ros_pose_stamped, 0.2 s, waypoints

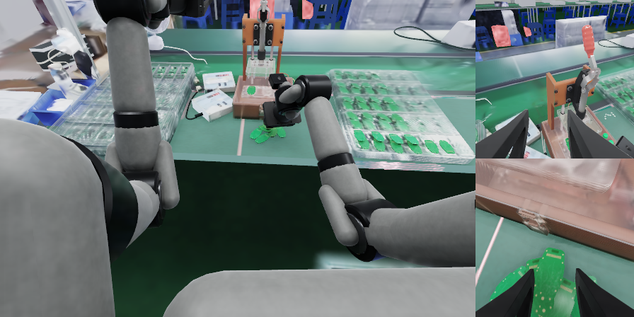R 646 -35 37, 59 23 -77, 24 -97 -11, 36. L 674 134 362, 86 -48 -17, -49 -87 0, 34. Base. Camera 63 60 483, 69 1 -72, -1 -100 -3
right_pose: {position: {x: 0.6463, y: -0.0352, z: 0.0365}, orientation: {x: -0.936, y: -0.095, z: -0.327, w: 0.091}}
right_gripper: {position: 0.0364}
left_pose: {position: {x: 0.6741, y: 0.1343, z: 0.3619}, orientation: {x: 0.742, y: -0.193, z: 0.622, w: 0.161}}
left_gripper: {position: 0.0345}
base: {forward: 0.0000, left: 0.0000, turn_left: 0.000}

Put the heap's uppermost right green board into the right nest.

right_pose: {position: {x: 0.6469, y: -0.0305, z: 0.0296}, orientation: {x: -0.936, y: -0.095, z: -0.327, w: 0.091}}
right_gripper: {position: 0.0370}
left_pose: {position: {x: 0.6741, y: 0.1345, z: 0.3617}, orientation: {x: 0.742, y: -0.191, z: 0.623, w: 0.158}}
left_gripper: {position: 0.0347}
base: {forward: 0.0000, left: 0.0000, turn_left: -0.001}
